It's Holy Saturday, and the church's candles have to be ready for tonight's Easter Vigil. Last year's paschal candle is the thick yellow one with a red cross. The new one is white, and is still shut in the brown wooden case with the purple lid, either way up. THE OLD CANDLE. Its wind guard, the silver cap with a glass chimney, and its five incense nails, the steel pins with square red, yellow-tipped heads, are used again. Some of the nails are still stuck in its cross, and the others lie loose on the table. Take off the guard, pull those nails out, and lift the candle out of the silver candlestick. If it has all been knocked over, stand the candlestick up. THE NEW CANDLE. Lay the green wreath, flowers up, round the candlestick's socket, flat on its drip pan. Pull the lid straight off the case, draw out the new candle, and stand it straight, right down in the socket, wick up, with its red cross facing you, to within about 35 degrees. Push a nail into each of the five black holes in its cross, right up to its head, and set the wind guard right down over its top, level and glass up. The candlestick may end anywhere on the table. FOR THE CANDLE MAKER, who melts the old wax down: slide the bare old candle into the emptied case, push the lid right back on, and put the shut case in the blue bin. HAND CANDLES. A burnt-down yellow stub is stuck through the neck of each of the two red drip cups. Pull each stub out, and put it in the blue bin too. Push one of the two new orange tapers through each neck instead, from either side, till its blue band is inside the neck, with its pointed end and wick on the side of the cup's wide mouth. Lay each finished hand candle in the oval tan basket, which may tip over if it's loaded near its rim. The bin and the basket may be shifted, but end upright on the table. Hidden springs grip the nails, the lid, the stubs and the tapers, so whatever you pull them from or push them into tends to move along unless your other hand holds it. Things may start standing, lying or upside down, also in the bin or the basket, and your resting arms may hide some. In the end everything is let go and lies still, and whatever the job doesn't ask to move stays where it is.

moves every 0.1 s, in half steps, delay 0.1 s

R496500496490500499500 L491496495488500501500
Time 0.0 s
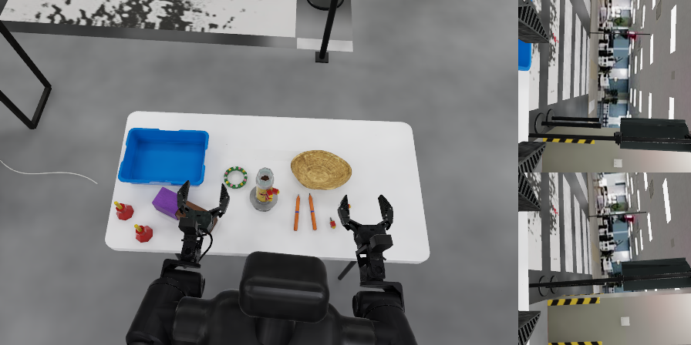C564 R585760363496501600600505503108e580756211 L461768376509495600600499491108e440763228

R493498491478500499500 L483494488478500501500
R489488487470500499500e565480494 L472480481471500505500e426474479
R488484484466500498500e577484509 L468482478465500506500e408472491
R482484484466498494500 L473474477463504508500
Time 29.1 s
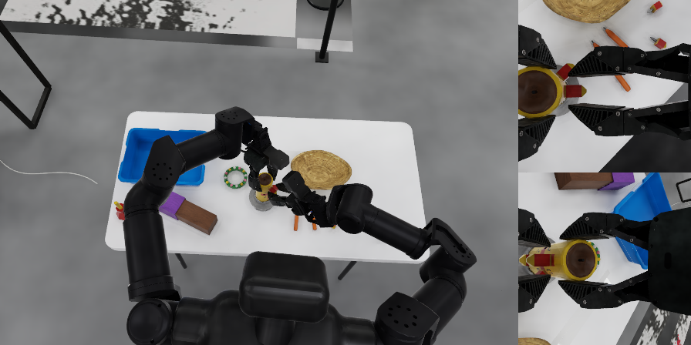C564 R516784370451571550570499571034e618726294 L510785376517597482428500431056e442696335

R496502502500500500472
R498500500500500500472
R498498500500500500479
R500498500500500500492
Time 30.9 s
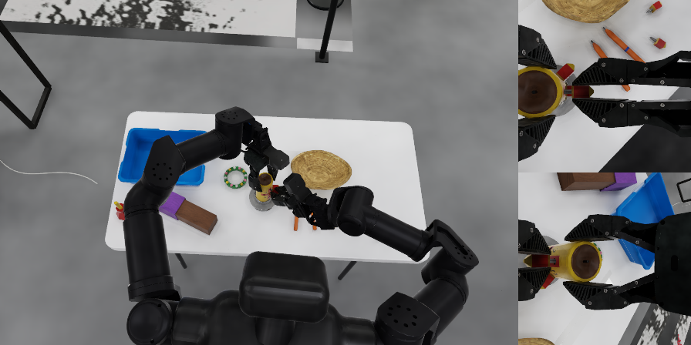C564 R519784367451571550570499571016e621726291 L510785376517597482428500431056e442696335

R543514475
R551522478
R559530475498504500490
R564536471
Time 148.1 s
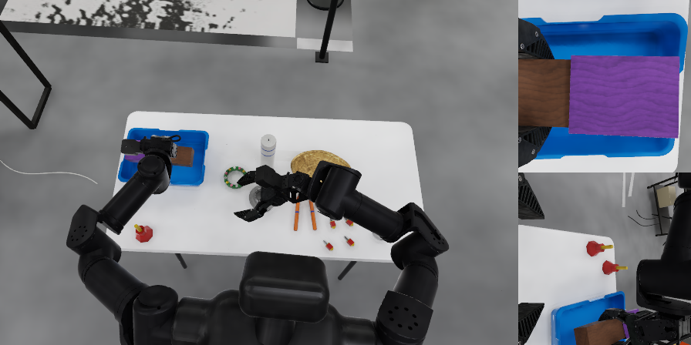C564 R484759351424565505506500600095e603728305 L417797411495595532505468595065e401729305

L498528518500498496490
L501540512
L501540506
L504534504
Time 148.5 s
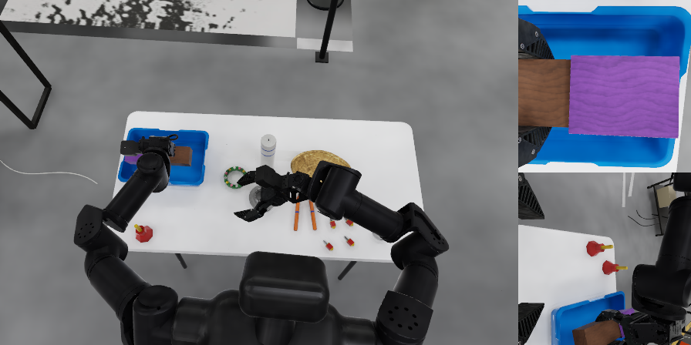C564 R484759351424565505506500600095e603728305 L416805413496595532504468595065e404731307

L504528504
L503520506
L503510506
L505506507
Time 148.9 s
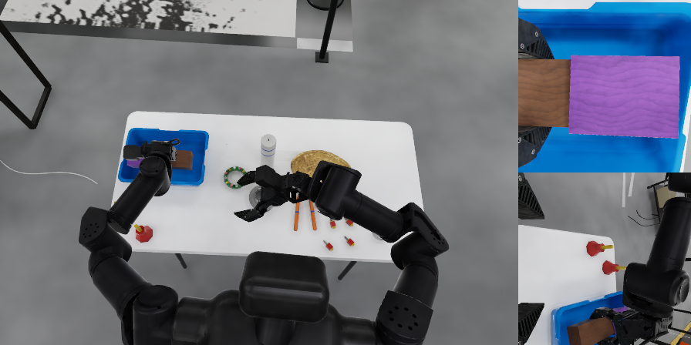C564 R484759351424565505506500600095e603728305 L416810413496595531504469595065e406733307

L505506507
L505510507
L503510506
L505508507
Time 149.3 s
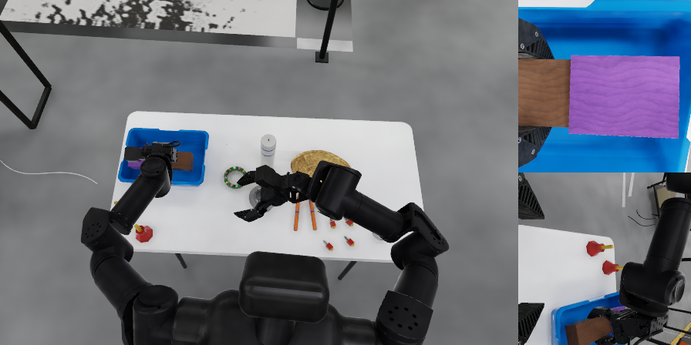C564 R484759351424565505506500600095e603728305 L416813413496595532504468595065e407734308

L505506507
L505500507
L503496506
L505494509
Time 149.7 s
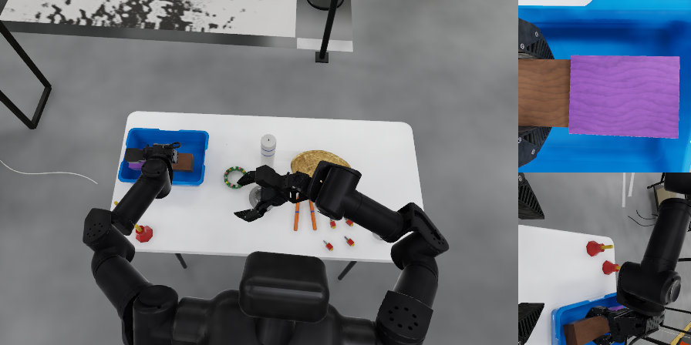C564 R484759351424565505506500600095e603728305 L416815412496595531504469595065e408734308

L505494509
L505492509
L505492509
L503492506
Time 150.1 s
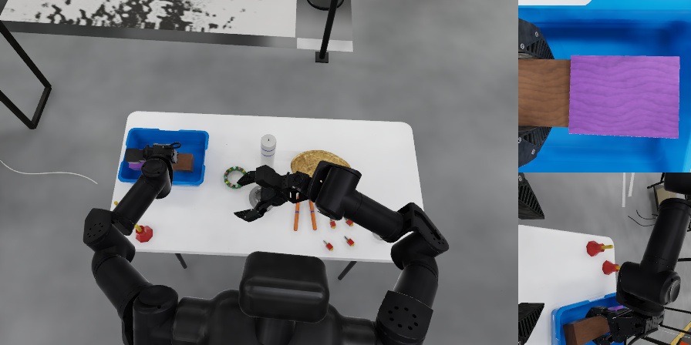C564 R484759351424565505506500600095e603728305 L416815413496595532504468595065e408735308

L503494506
L502496504
hold
hold
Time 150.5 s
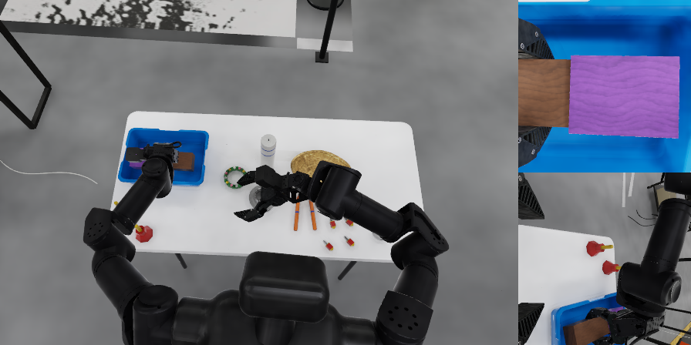C564 R484759351424565505506500600095e603728305 L417814413497595532504468595065e408735308

hold
L498506500
L500512502
L500510500
L500512498
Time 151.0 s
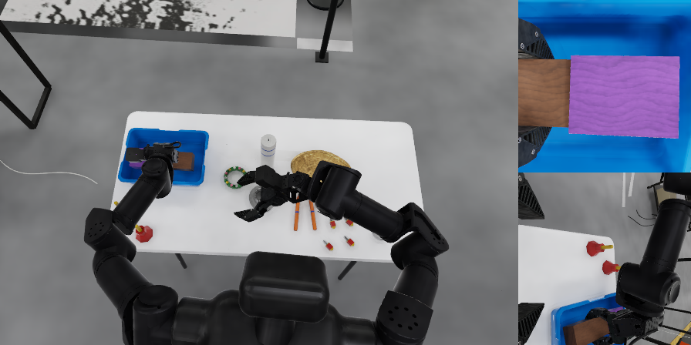C564 R484759351424565505506500600095e603728305 L417815414497594533504467594065e408735308

L500514500
L500518498
L502518498
L500516498
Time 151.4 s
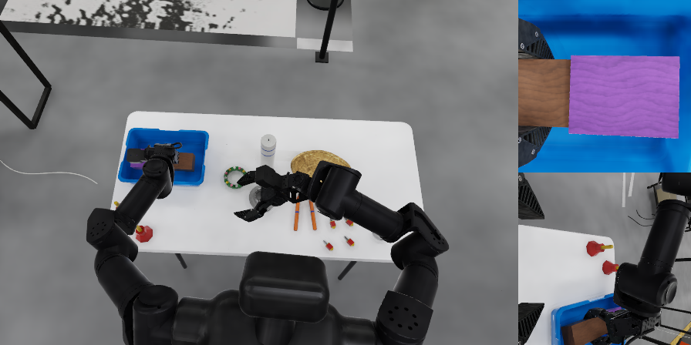C564 R484759351424565505506500600095e603728305 L417817414497594533504467594065e409735309

L500516496
L500512496
L500500500
L500500500500500500490
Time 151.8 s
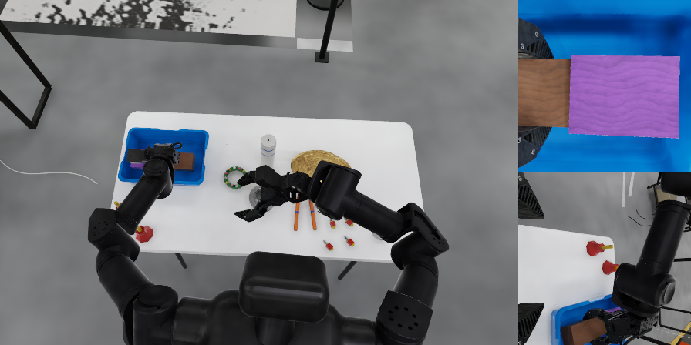C564 R484759351424565505506500600095e603728305 L417818415497594533504467594065e410736309

hold
hold
L498502498500500500518
L498502498500500500518
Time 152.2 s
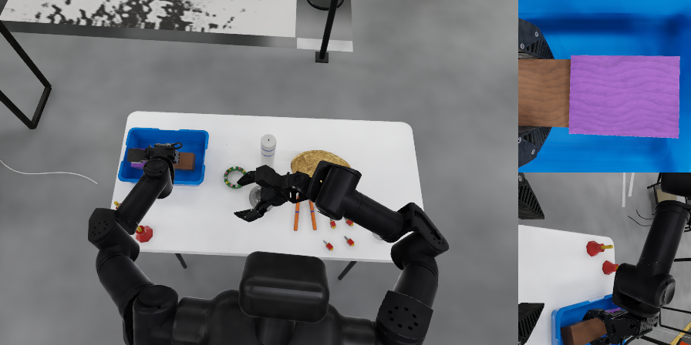C564 R484759351424565505506500600095e603728305 L417817415497594534504466594067e410736309

L498504496498500500515
L501508492498500500507
L501508494
L503506494
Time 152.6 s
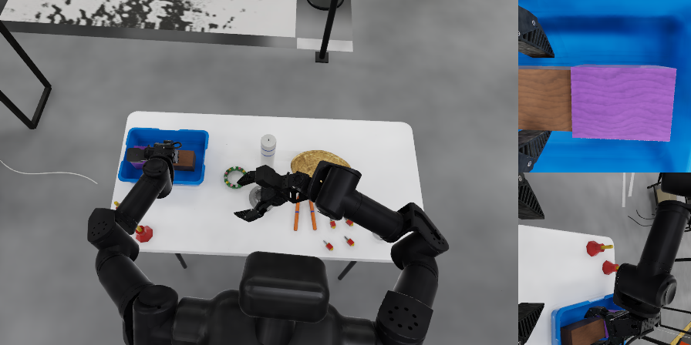C564 R484759351424565505506500600095e603728305 L417817416497594534504466594082e410735309

L500506496
L500504496
hold
hold
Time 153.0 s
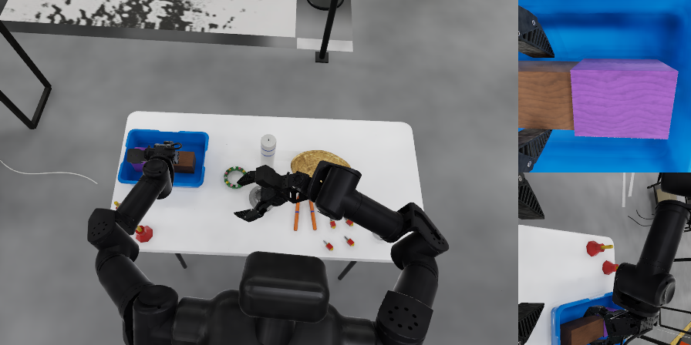C564 R484759351424565505506500600095e603728305 L417818415497594534504466594082e410736309

hold
hold
L501474494
L501448490
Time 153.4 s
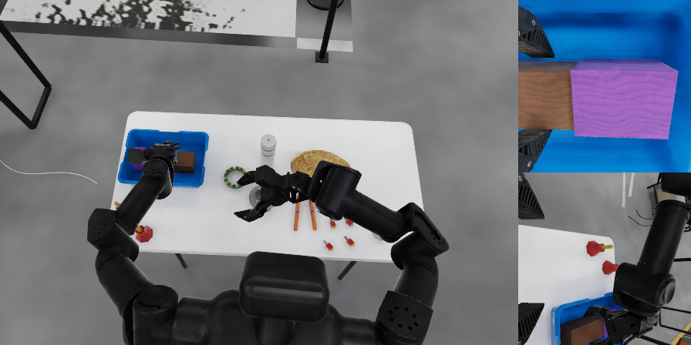C564 R484759351424565505506500600095e603728305 L417816414497594533504467594082e408735308

L503426492
L505422493
L500430466501508506493
L493440443501516512493
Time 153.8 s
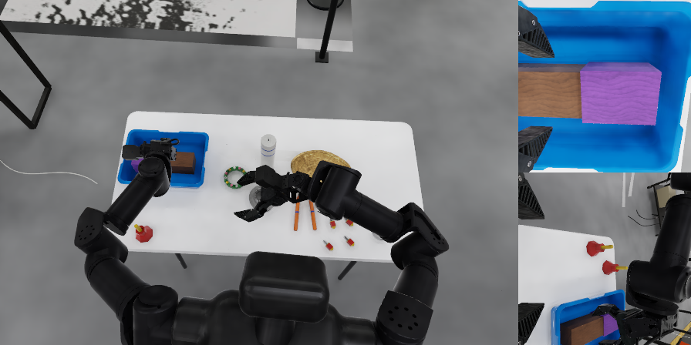C564 R484759351424565505506500600095e603728305 L416803409496594533506467594081e401731303

L490464430498520514487
L492482431498520516490
L490490430498520516493
L497496453499514510500e469468472
